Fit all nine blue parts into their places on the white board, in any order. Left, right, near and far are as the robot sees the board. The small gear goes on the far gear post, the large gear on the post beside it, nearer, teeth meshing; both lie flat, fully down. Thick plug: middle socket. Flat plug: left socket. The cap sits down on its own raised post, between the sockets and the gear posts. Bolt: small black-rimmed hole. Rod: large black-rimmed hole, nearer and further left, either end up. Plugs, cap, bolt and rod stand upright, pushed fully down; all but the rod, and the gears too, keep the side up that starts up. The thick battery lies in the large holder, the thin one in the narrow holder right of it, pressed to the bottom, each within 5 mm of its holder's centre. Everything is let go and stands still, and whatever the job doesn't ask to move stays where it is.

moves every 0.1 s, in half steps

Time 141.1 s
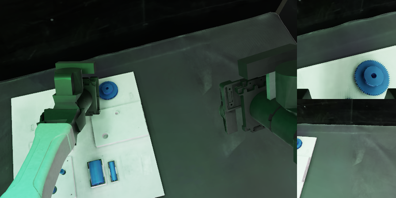C565 R539633306475565571594500533073 L449683331499572570600501500032

hold
hold
hold
L501500498500500500468
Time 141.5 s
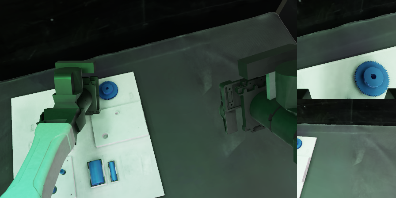C565 R539633306475565571594500533073 L449683331499572570600501500025

L500500500500500500468
L501500498500500500483
L501500498500500500489
L501502498500500500489
L501502498500500500489
L499502497
L499502497
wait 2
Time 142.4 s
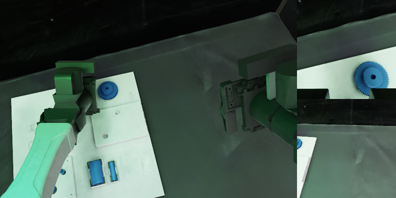C565 R539633306475565571594500533073 L449683331499572570600501500012

L499492497
L499484497
L480466501500496500490
L460448504502490501490
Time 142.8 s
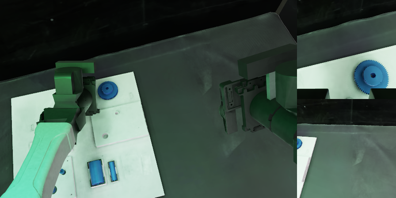C565 R539633306475565571594500533073 L449683330499573568600501500012

L436436512506484500490
L420426519513480500490
L411424520515476501490
L424434514510480502490
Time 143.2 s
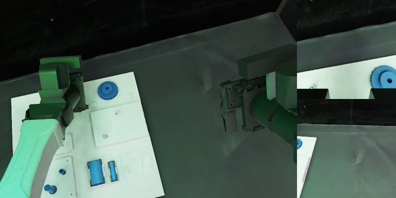C565 R539633306475565571594500533073 L440679331494573568600501508012

L440440512510484502490
L452444514510490502490
L454454508508492501490
L454456508508492501490
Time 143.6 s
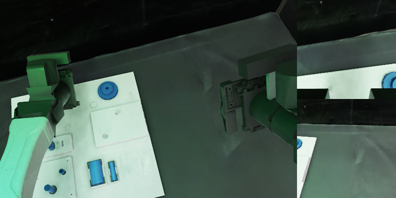C565 R539633306475565571594500533073 L435676332491572569599501513012

L457462507508494501490
L467462507508496501490
L473468509508496501490
L473474509508498501490
